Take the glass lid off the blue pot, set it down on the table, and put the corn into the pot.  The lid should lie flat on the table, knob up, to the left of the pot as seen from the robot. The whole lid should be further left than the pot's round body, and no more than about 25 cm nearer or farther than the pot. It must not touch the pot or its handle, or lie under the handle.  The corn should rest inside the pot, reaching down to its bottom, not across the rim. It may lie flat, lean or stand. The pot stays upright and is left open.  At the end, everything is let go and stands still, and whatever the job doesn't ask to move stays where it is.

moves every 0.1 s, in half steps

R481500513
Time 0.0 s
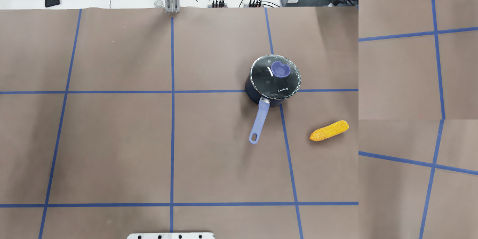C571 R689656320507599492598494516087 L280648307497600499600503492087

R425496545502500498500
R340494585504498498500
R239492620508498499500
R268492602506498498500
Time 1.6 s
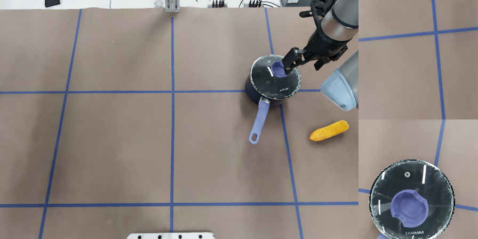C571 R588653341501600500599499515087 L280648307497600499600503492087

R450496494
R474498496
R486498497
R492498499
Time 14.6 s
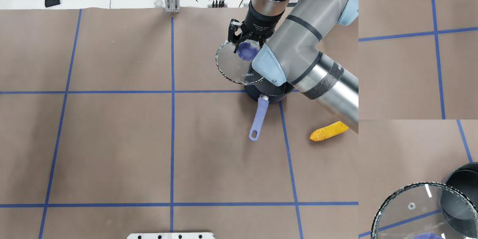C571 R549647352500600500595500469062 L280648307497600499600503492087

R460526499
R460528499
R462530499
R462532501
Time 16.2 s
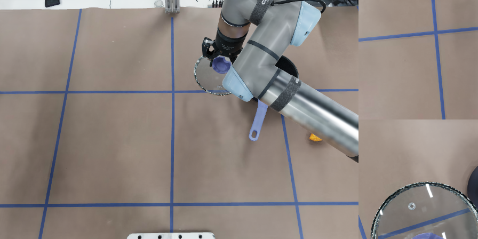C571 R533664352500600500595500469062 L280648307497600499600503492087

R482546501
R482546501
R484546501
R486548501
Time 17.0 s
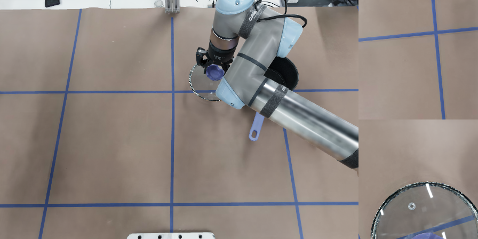C571 R530675352500600500595500469062 L280648307497600499600503492087

R494538500
R494534500
R496532502
R496528502
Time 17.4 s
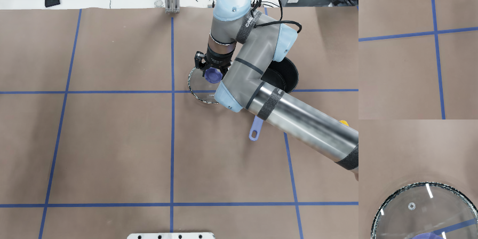C571 R529680352500600500595500469062 L280648307497600499600503492087

R498526502
R498524502
R498522500
R498518500
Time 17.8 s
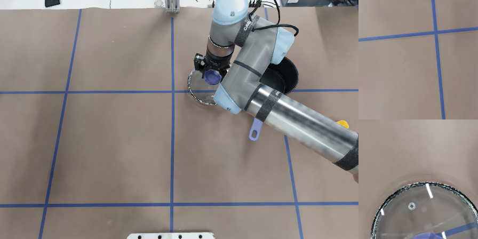C571 R529683352500600500595500469062 L280648307497600499600503492087

R500516500
R500516500
R500514502
R500514502
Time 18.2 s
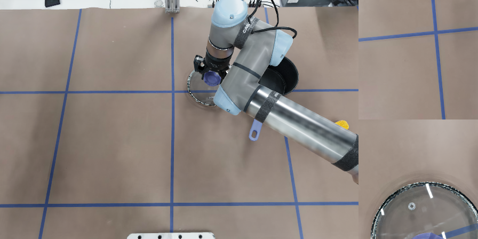C571 R529684352500600500595500469062 L280648307497600499600503492087

R500512502
R500512502
R500510500
R500510500
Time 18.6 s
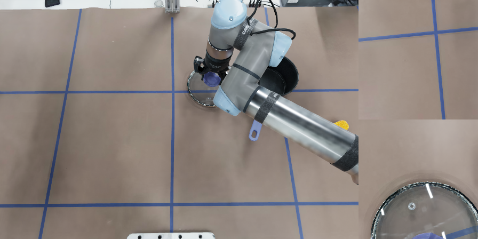C571 R529686352500600500595500469062 L280648307497600499600503492087

R500510500
R500510502
R500510502
R500508502
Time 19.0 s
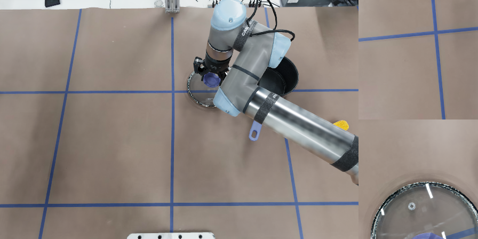C571 R529687352500600500595500469062 L280648307497600499600503492087

R500508502
R500508500
R500508500
R500508500
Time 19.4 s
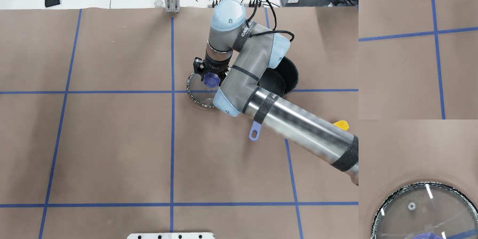C571 R529687352500600500595500469062 L280648307497600499600503492087

R500508500
R500508500
R500506498
R502506498
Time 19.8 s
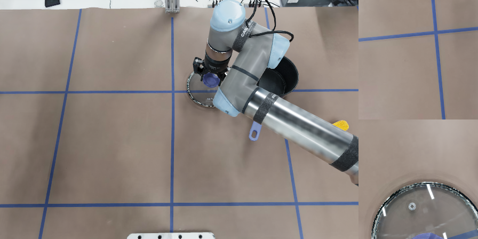C571 R528688352500600501595500469062 L280648307497600499600503492087

R502506498
R502506498
R502506498
R502506498
R502504498498500498525
R504504498498500498525
R504504498498500498525
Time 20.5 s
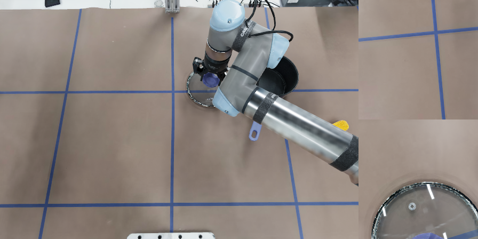C571 R528688352500600500595500469064 L280648307497600499600503492087

R504504498500500500525
R515460493500500500523
R525416488500500500507
R548380479
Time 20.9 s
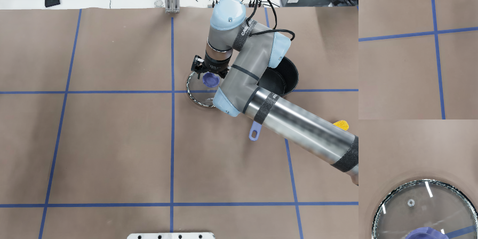C571 R529684351500600500595500469087 L280648307497600499600503492087

R570356475
R587350466
R599350459
R581388466
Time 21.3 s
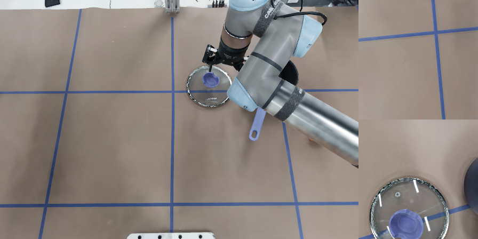C571 R538667347500600500595500469087 L280648307497600499600503492087

R587392462
R593392460
R605384455
R616376450
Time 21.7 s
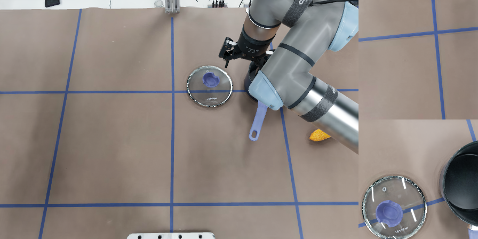C571 R548653342500600500595500469087 L280648307497600499600503492087

R593404460
R566434473
R539462485
R523482494
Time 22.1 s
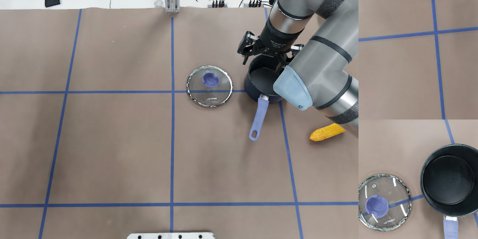C571 R557644338500600500595500469087 L280648307497600499600503492087

R510492499
hold
R498506504
R494508504
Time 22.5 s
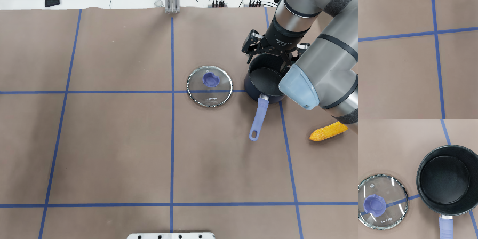C571 R559642338500600500595500469087 L280648307497600499600503492087

R494510506
R492510505
R492510505
R492510505
R492510505
R492510505
R492508503
R494506502
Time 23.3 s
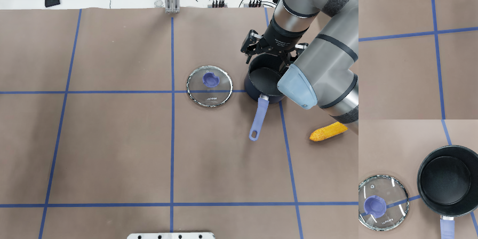C571 R558643338500600500595500469087 L280648307497600499600503492087

R496504500
hold
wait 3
R508504497
R525518490500508500500
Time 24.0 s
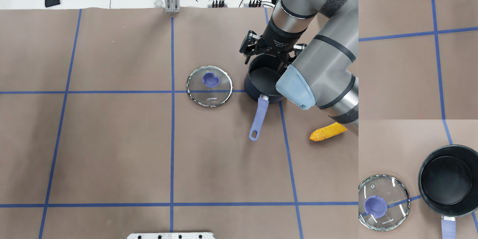C571 R558644338500600500595500469087 L280648307497600499600503492087

R552540480500520500500
R585564466500534500500
R618584450500548500500
R645600434500560500500
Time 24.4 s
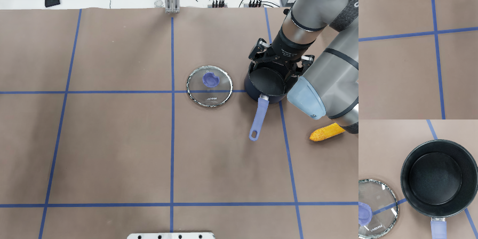C571 R567650335500600500590500457087 L280648307497600499600503492087

R668608418500568500500
R683608401500576500500
R692600387500580500500
R693588377500580500500
